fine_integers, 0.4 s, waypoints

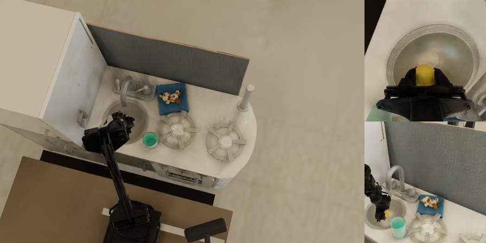R 288 145 11, 16 3 -99, 84 52 15, 30. Camera 30 -155 1368, 23 8 -97, 27 -96 -2
28757,14510,1088,14674,26310,1571,3001

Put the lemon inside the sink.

29450,14501,-1294,14857,26131,1729,0
